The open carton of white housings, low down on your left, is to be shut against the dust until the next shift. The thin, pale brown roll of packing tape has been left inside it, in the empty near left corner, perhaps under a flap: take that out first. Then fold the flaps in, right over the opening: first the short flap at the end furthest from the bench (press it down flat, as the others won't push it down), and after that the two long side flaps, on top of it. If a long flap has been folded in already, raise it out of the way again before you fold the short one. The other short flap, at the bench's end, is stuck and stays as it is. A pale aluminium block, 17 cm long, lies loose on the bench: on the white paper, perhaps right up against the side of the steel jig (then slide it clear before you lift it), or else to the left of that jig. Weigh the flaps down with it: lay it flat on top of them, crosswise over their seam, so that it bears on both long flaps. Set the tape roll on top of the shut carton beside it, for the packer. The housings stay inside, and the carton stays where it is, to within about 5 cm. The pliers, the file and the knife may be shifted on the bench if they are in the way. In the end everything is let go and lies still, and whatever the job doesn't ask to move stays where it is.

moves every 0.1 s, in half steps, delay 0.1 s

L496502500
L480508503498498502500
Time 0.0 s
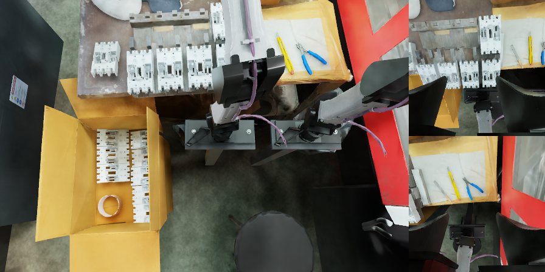C578 R598622367499589546600500502087 L504622367499589547600501501087

L460516509496498506500
L431526513495496508500
L405538514493496513500
L382546508489496515500
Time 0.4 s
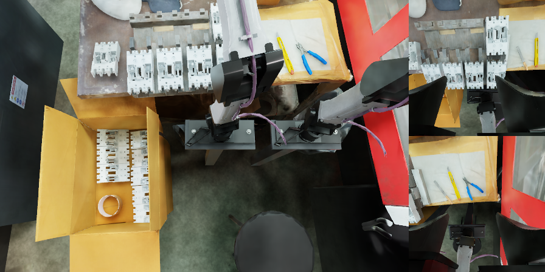C578 R598622367499589546600500502087 L492626369493589544600505505087

L363554495487496517500
L342562482485496517500
L327568461481498517500
L318576440479500517500
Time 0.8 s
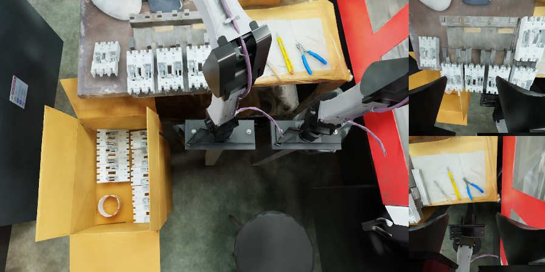C578 R598622367499589546600500502087 L470634366484591538599512512087

L314582414475500518500
L316588388473502514500
L320594360473502512500
L333598333472502508500
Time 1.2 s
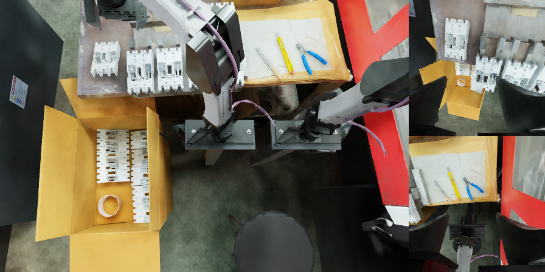C578 R598622367499589546600500502087 L438649350476593527597520517087

L353602309470504506500
L376602294472506502500
L403604280472506498500
L429604274474506496500
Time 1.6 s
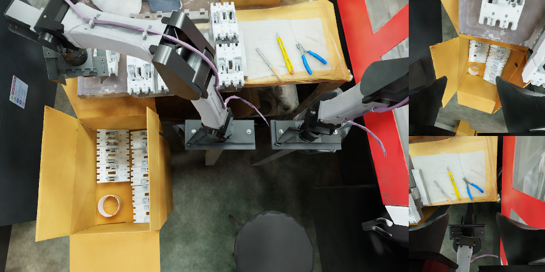C578 R598622367499589546600500502087 L415665315473595513595524520087

L457602272478508493500
L485600278479508489500
L506596291481508489500
L524590310485508489500
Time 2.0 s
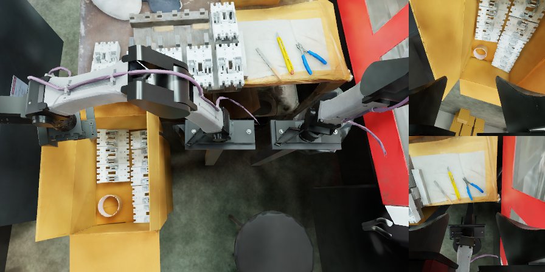C578 R598622367499589546600500502087 L410681276476597502595523521087

L539582331487508489500
L546574351491508489500
L548566375493508490500
L546558401495508492500
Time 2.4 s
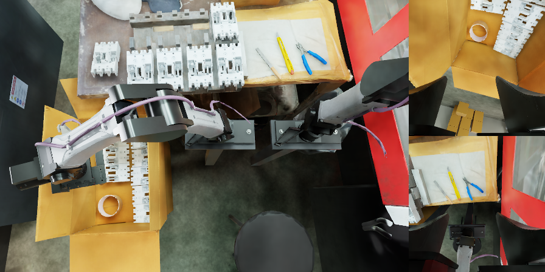C578 R598622367499589546600500502087 L417694247481598496596520521087

L537546429497508492500
L525532458498508494500
L513522479500506496500
L507514491
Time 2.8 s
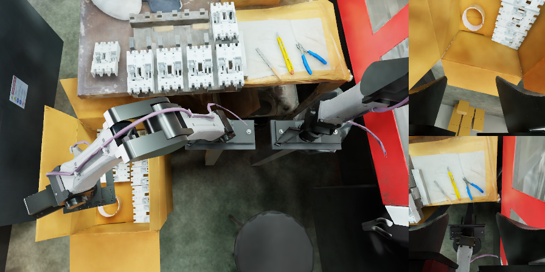C578 R598622367499589546600500502087 L421697240482598496597518518087

L506514496
L506514496
L506514496
L506514496
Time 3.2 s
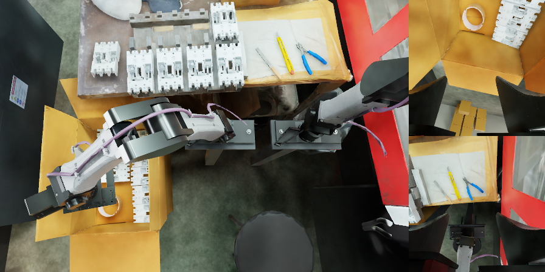C578 R598622367499589546600500502087 L421698240483598496597517517087

L506510496
L504506496
L500502498
hold
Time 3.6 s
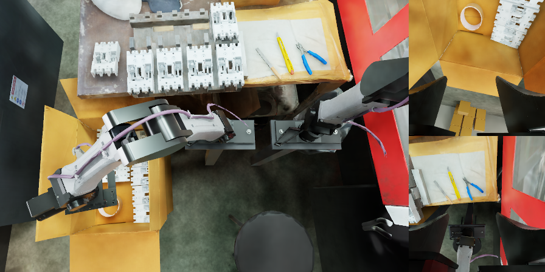C578 R598622367499589546600500502087 L422699239484599496597517518087

hold
hold
hold
hold
L496530496500500500485
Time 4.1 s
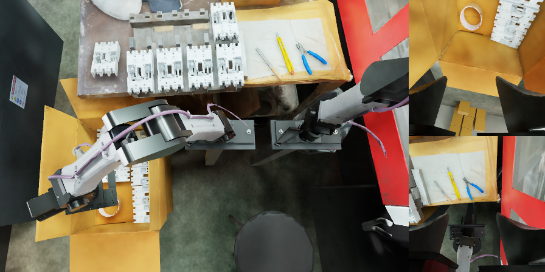C578 R598622367499589546600500502087 L422699239484599496597517518087

L491558493500500500485
L496578494502500498492
L502586496502500496486
L497582492502500498486
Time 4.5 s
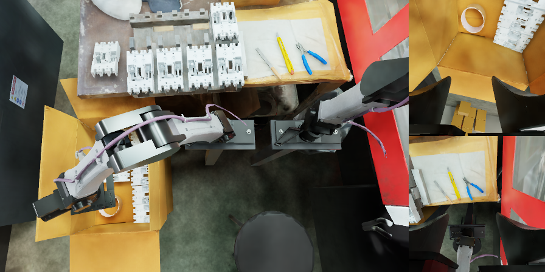C578 R598622367499589546600500502087 L419710238482598495597518518067

L497576492502500498492
L499578492502500498491
L496578494502500498491
L496576496502500498494
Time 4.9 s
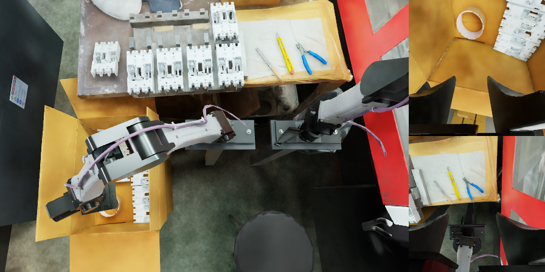C578 R598622367499589546600500502087 L419724236483599496597517518051

L494576496500500498495
L487572493
L485564489
L483566489
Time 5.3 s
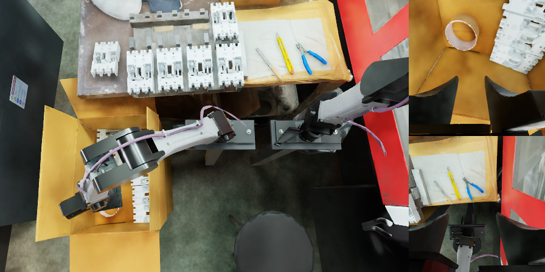C578 R598622367499589546600500502087 L420741237486599497597515518047

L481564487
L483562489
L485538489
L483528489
